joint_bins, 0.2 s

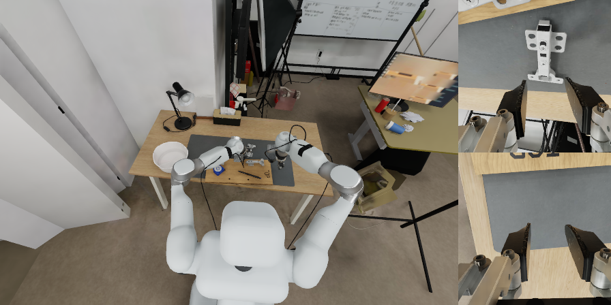R joints 56 58 -99 76 29 -34 -67, 604 -244 129, 18 -18 -97, 98 3 17, 34. L joints -28 -76 72 -58 49 -29 29, 763 -39 81, 59 -33 -74, 24 94 -23, 34. Camera -124 51 1162, 62 3 -79, 7 -100 2

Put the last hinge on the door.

132 131 120 128 137 131 133 86 129 127 127 129 128 128 128 86
